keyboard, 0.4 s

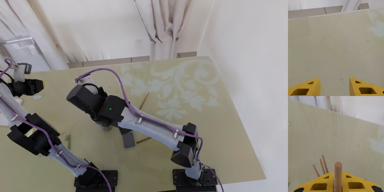R -226 593 366, -41 54 73, 87 0 49, 3. L -493 652 461, 31 65 69, 95 -22 -22, 26. Camera 915, -2 86 51, 100 2 0

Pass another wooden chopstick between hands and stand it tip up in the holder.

R> r2 x3
